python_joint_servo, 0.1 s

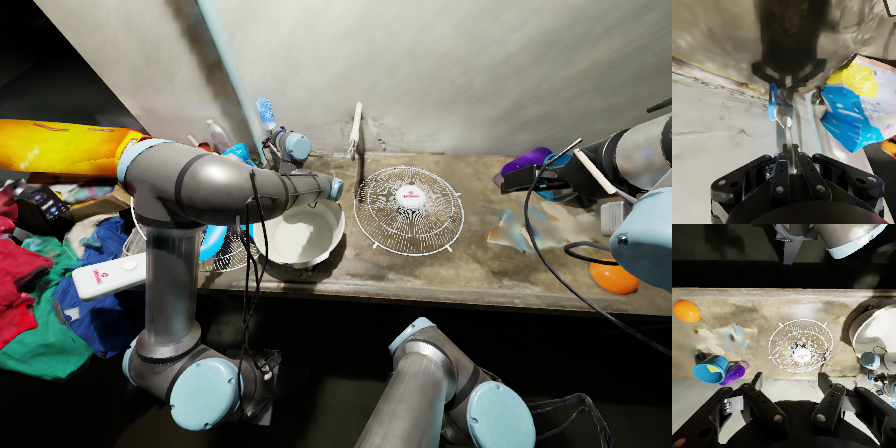R joints 46 -127 111 -94 -70 -41, 369 -322 420, 47 2 -88, 0 100 2, 88. L joints 71 -45 90 -183 -42 -30, 840 340 154, 70 55 -45, -59 81 6, 10. Camera 71 -1 772, 51 8 -86, 7 -100 -5
right.servo_j([0.796, -2.225, 1.944, -1.640, -1.225, -0.708])
right.gripper.move(0.088)
left.servo_j([1.243, -0.790, 1.577, -3.191, -0.729, -0.527])
left.gripper.move(0.010)

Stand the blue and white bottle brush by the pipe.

left.servo_j([1.247, -0.783, 1.572, -3.196, -0.733, -0.521])
left.gripper.move(0.000)
